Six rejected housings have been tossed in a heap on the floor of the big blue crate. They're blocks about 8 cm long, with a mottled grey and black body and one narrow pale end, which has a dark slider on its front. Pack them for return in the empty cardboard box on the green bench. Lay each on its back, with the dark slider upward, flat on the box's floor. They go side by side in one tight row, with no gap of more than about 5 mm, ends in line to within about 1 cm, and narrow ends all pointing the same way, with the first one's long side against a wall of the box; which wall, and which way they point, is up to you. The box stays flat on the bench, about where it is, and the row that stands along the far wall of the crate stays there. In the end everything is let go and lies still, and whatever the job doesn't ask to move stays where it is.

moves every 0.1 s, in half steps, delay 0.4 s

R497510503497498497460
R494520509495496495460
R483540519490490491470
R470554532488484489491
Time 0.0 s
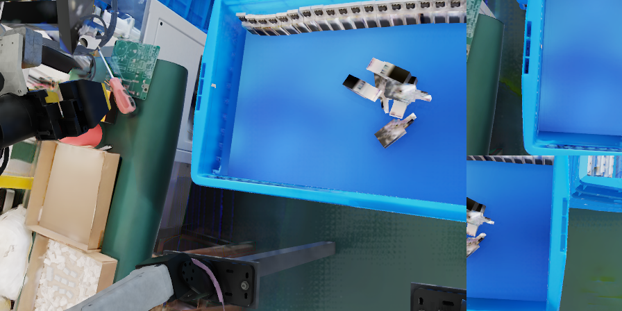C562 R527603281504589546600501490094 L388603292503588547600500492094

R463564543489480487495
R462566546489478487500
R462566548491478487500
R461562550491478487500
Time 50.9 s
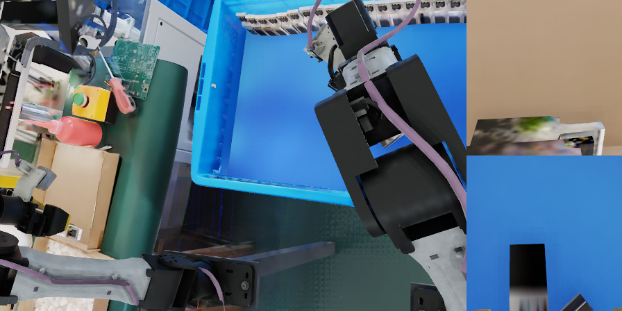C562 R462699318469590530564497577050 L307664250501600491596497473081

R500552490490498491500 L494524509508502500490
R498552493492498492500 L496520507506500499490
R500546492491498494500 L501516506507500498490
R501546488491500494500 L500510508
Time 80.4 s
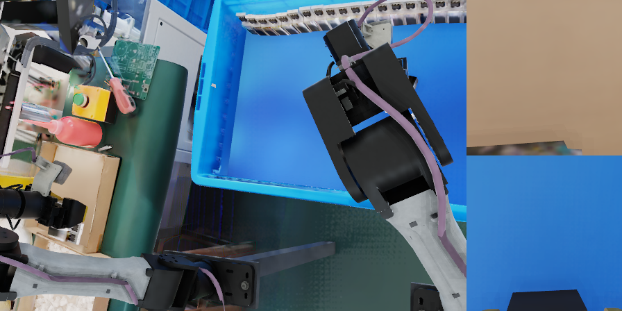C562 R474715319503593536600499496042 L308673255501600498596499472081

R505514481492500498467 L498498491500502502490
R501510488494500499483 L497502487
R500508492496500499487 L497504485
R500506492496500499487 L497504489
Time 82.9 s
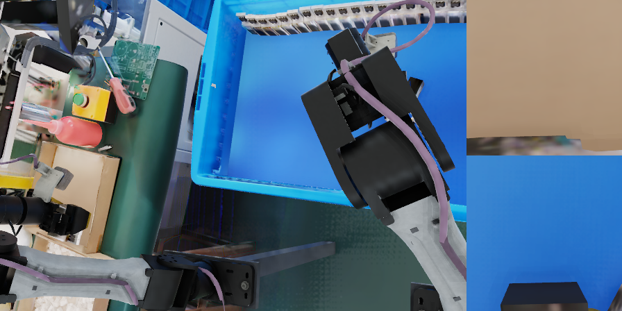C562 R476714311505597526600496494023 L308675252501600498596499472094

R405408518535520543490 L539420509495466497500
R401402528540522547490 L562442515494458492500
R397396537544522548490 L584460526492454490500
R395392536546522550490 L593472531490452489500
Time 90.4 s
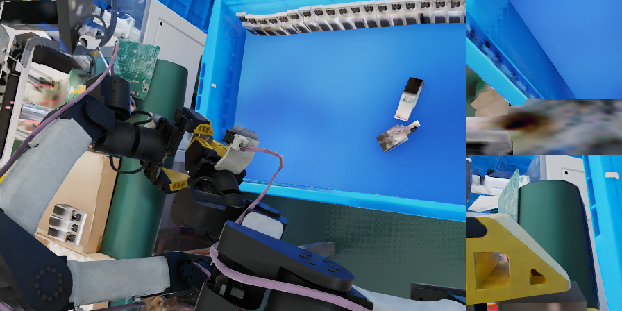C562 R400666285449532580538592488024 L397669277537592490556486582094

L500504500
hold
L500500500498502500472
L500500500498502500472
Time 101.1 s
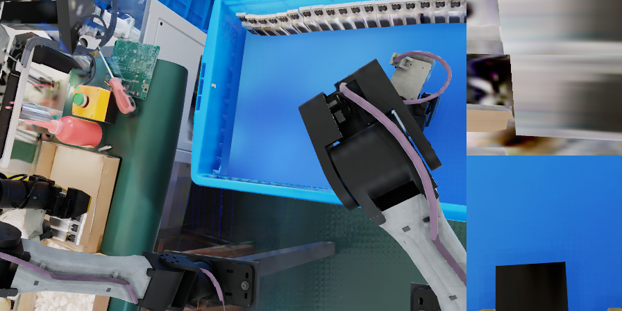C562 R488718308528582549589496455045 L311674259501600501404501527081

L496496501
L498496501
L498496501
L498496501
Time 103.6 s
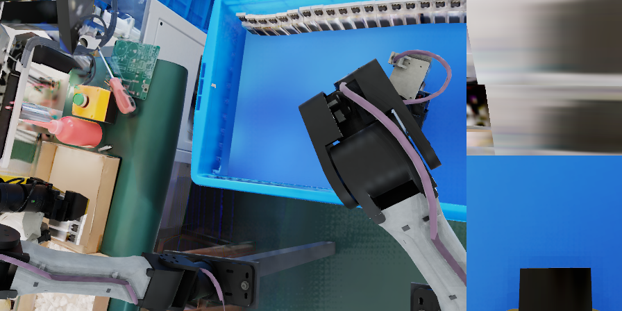C562 R487718309526582550590498456023 L309674258499600502404499527081

hold
hold
R502490500 L500500500500500500515
R500482498 L500500500500500500515
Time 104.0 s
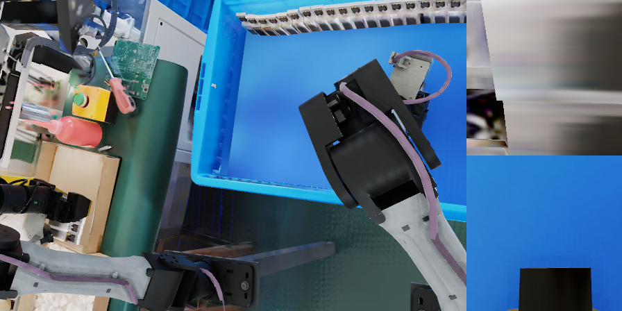C562 R487718309526582550590498456023 L310675257500600501404500527081

R498458493 L500498500500500500512
R497436489500500500490
R482416488500500510490 L500482500
R464408487498498518490 L501466502
R440424477491492529490 L501440504
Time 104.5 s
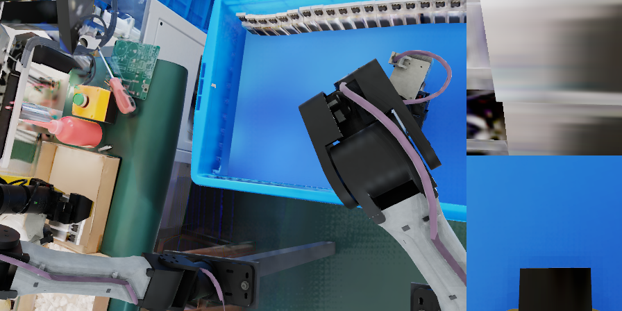C562 R487718309527583550590498456023 L310675257500600501404500527094

R422442465485488537490 L499416506
R412460456480486542490 L507408514507500498500
R406466453477484546490 L520410519513502491500
R402464456476484548490 L546428523519504480500
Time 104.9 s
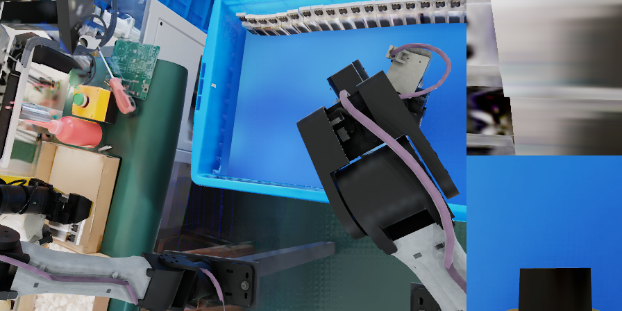C562 R486707308524584549589501455023 L310673257501600501404500527094

R396458463478484550490 L564442526525506471500
R390450469479484553490 L579456523529506466500
R385442474481484553490 L584462520532506462500
R385438474483484555490 L586464521534504463500
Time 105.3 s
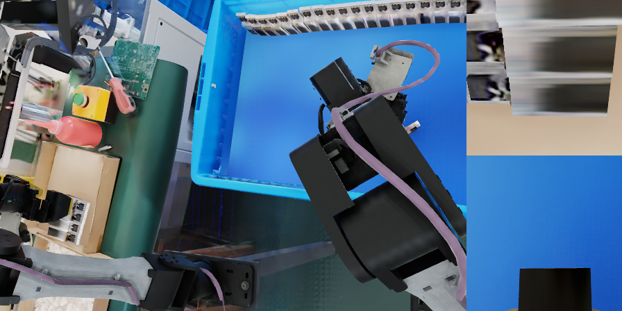C562 R475701303506590543590513459023 L309660259498600505404497528094

R385438472483482555490 L590470520534506463500
R387438473483484555490 L596476521534506461500
R387434473483484555490 L596478521534506461500
R385430474484484556490 L593482522534504461500
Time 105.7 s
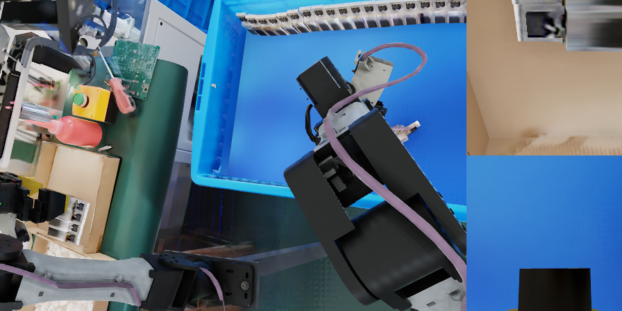C562 R462697298485594532588528461023 L317653261511598517405505530094

R385428474484484558490 L591482522536504461500
R384426476484484558490 L589484522536504461500
R383424480486484558490 L587482521538504462500
R383424480486484558490 L587486523538504462500
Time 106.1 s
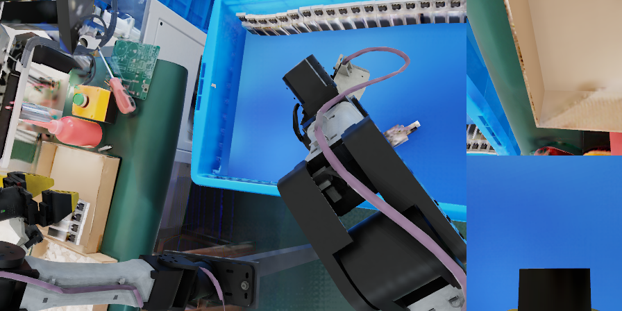C562 R449693294464591521582542461023 L329650263526591531407515534094

R386428479484484558490 L587486523538502462500
R388436477482484557490 L585488523538502462500
R391442476480484557490 L583490522538502462500
R391444474480484557490 L579492523539502464500
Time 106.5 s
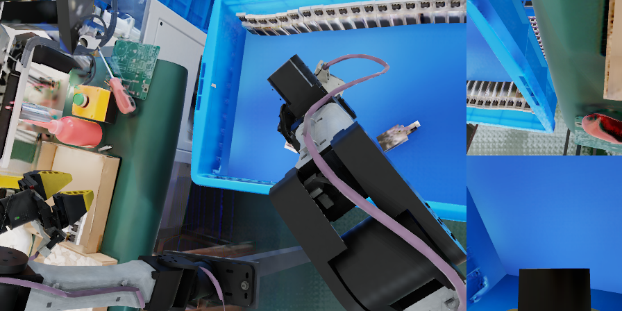C562 R436687290444582511573555459023 L342650264541580543411524540094

R391438474482484557490 L579494523539500464500
R391434476482484557490 L577496523539500464500
R390430478484484558490 L574498524539500464500
R392428480484484558490 L571504523539500464500
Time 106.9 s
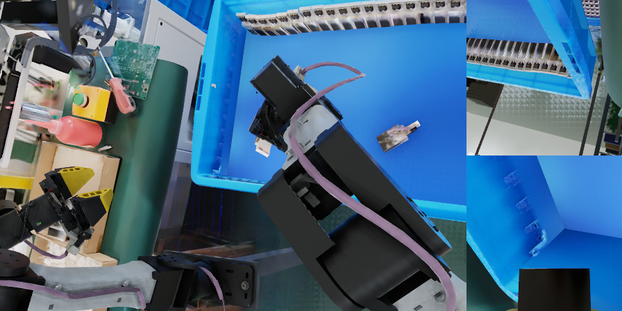C562 R422682287427568501561566455023 L354651266554565553417531546094

R400428480486486556490 L564508524535500465500
R422434483491486547490 L548504522530500470500
R433436486498486543490 L538502520523498475500
R443438490505486540490 L533502516517496473500
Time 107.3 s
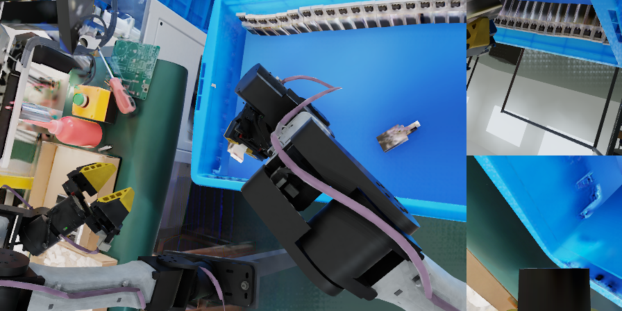C562 R408678284415551492547571448023 L366653267563548561422532554094

R445444491510486537490 L534504512511496472500
R452450486510486533490 L530504511507498473500
R461454484511486529490 L524500510506498477500
R470458487510488525490 L518496511503496480500
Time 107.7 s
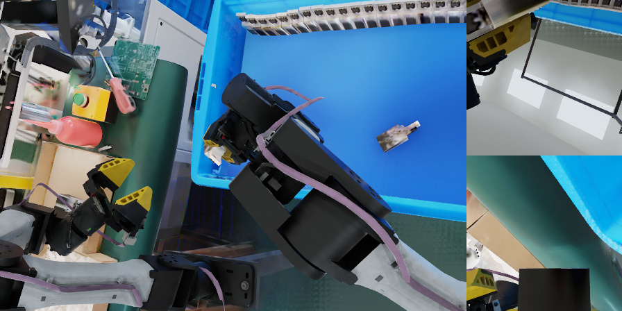C562 R398675282407536488536574443023 L373656269568533565427533560094

R474460488513488524490 L517496508499496477500
R474464488515488522490 L519498507498496475500
R473466485517486523490 L521502505494498472500
R471466483519486523490 L524502504492498471500
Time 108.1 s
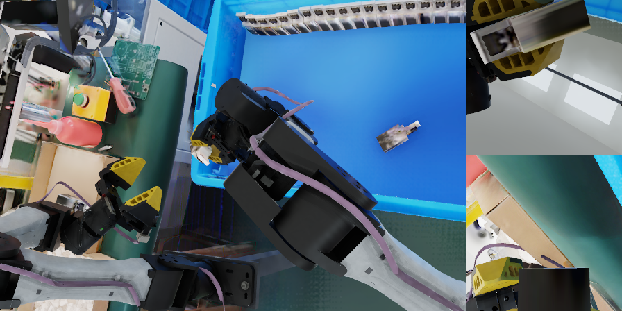C562 R392672282405527486530577443023 L377658269571525565430535563094

R475468484517486523490 L522500503492498471500
R481468485514488518490 L521500505492496471500
R487470487513490515490 L517500504492496473500
R489472487513490515490 L517500504492496473500
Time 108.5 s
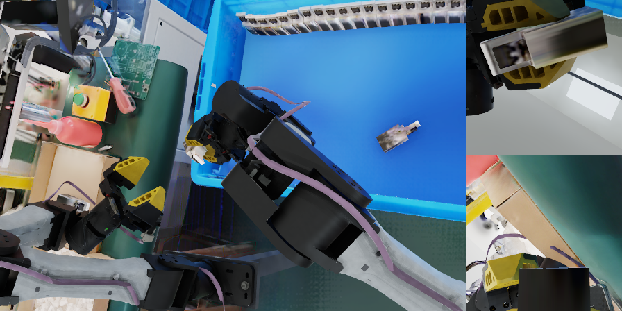C562 R390671283404522486526580445023 L379658269572523565431536563094

R489472487513490515490 L516500504492496473500
R489472487511490513490 L516500504492496473500
R491478487510490511490 L514502503492498475500
R494484490506494508490 L512504503494498482500
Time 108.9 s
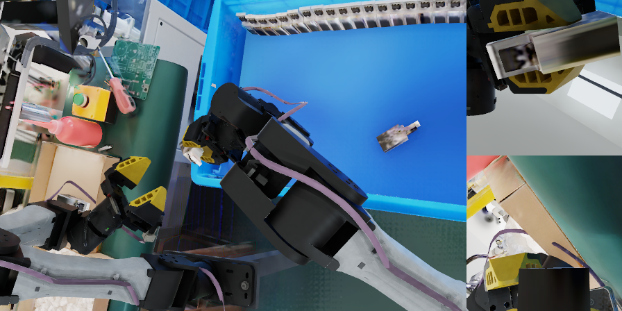C562 R388670282403520486525581447023 L380658269572522565432536564094

R499490496505496505490 L510508500495500486500
L511510498495500488500
L511510498495502488500
R501506502 L511510498495502488500
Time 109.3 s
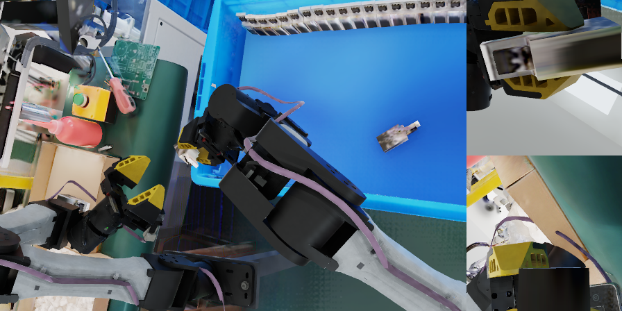C562 R387667281403516483522584451023 L380657270572520566432539562094

R501506502 L511510498495502488500
R501504502 L509512498496502491500
L509512498496502491500
L509512498496502491500
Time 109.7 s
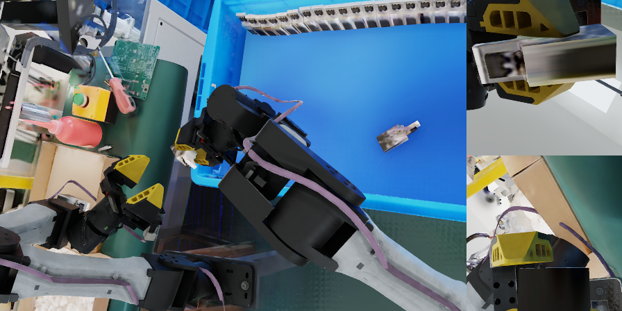C562 R387666280403514482521585453023 L380656270572519567432540562094

L509512498496502491500
L513520505493498486500
L516526510492496484500
L528538519488494474500
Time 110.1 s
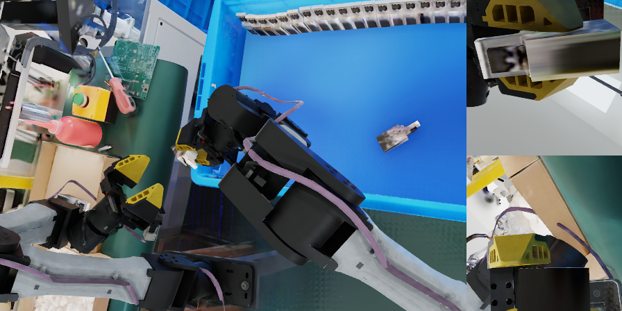C562 R387667280403514481522585453023 L380656270572519566433541562094

L541550524485496470500
L555552528483500467500
L500500500500500500500
L500500500500500500500
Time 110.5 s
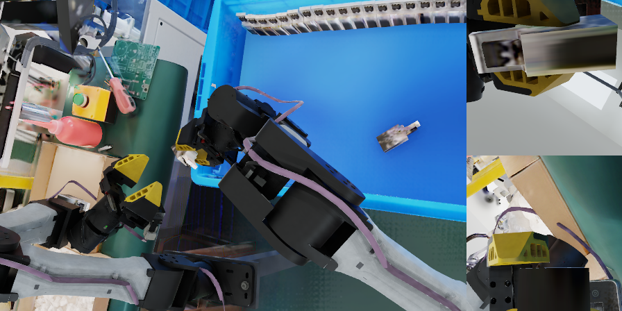C562 R387667280403514481522585453023 L379656271571517568432542560094

L457500498513492522500
L447502499518490529500
L451502500516492528500
L469502501512498526500
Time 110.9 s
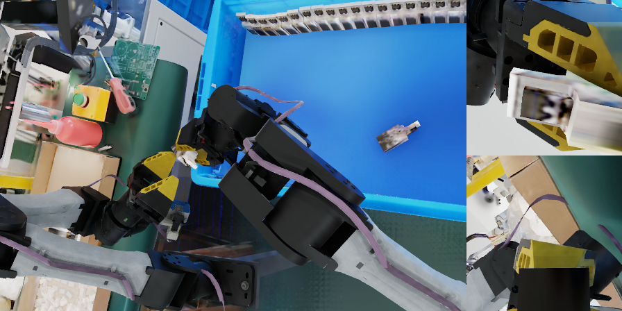C562 R387667280403514481522585453023 L390658272577507564448565555094

L481500502511502523500
L481500502511502523500
R498490516503504503490 L478496507515504532500
R499480529506506508490 L476490513521506542500
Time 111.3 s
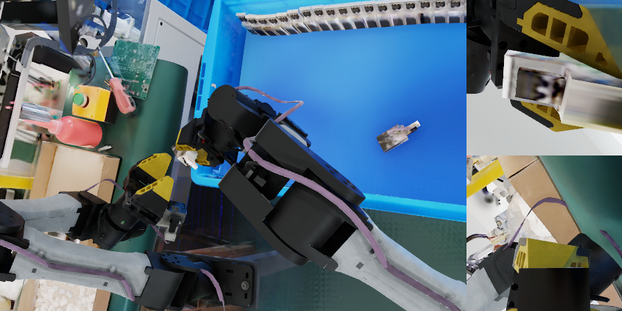C562 R387667280403515481522585453023 L387658272574507567446564554094

R498466543512508511490 L473482520526510554500
R499458555515510514490 L474470524530512557500
R503452566517512516490 L476460529530512557500
R502450568518512519490 L478456532530512557500
R504452569520512519490 L477448536532512555500
R504454569520514519490 L476444539532512555500
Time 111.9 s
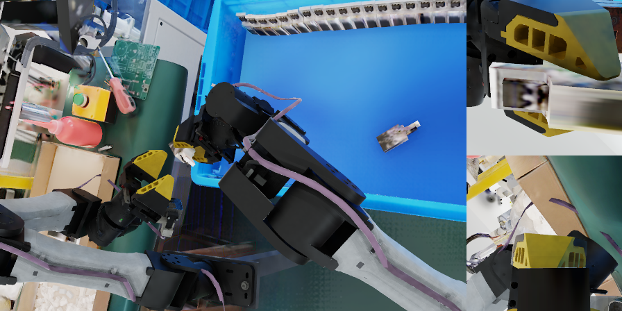C562 R386665283402513483520587454023 L386658274574511566439553559094

R506458569520514519490 L477438544533512551500
R505456571522514522490 L479432546535512552500
R506454569522514522490 L480426549536512548500
R508454568522516522490 L482422551536510546500
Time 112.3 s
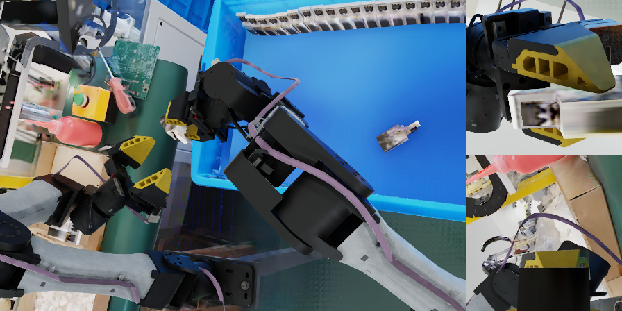C562 R386657293401506489510591460023 L385654278576520562435530570094

R509456566520516519490 L485420552535510541500
R509458566520516521490 L487418554534510539500
R509464564518516519490 L488418557533510535500
R510468560518516519490 L488418559533510533500
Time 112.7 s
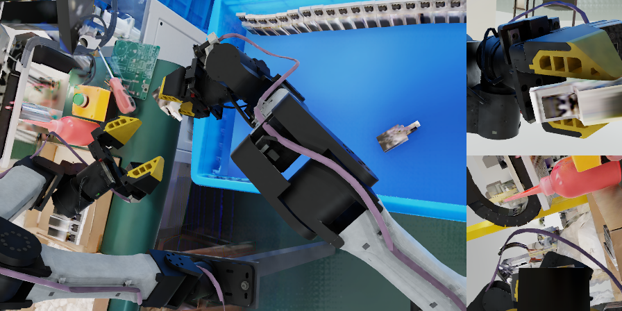C562 R387651304400498496500595469023 L384647284577527558438508578094

R511474556516514518490 L488422559530510530500
R510474554516514518490 L489424561529508525500
R509478549514514518490 L489434563524508520500
R509482547512514517490 L488446565519508517500
